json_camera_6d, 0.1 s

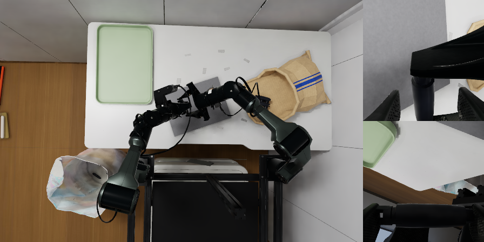R 13 -61 955, -76 20 62, 45 85 28, 71. L 4 -62 945, 54 -29 79, 78 -20 -60, 43. Camera 1116, 6 -4 -100
{"right": {"position": [0.013, -0.061, 0.955], "rotation": [0.471, -0.491, 0.733, 0.451, 0.848, 0.278], "gripper": 0.071}, "left": {"position": [0.004, -0.062, 0.945], "rotation": [-0.333, -0.935, -0.121, 0.775, -0.198, -0.600], "gripper": 0.043}}

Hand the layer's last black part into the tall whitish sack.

{"right": {"position": [0.010, -0.060, 0.947], "rotation": [0.458, -0.495, 0.739, 0.452, 0.845, 0.286], "gripper": 0.030}, "left": {"position": [0.003, -0.062, 0.948], "rotation": [-0.332, -0.935, -0.123, 0.776, -0.196, -0.600], "gripper": 0.044}}
